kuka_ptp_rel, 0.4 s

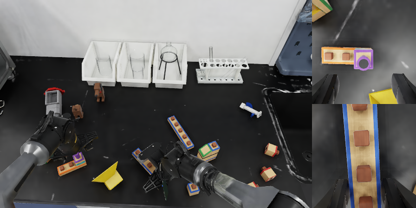R joints 46 117 -80 3 44 1, 302 26 33, 19 19 -96, 71 -70 0, 31. L joints -5 95 -66 10 56 -41, 339 303 110, 23 13 -96, 52 -86 1, 55. Camera -1 24 766, 65 3 -76, 5 -100 0

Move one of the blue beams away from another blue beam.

R: PTP_REL {A1 0.11, A2 0.05, A3 -0.44, A4 -0.28, A5 0.56, A6 0.71}
R: GRIP(0.0)
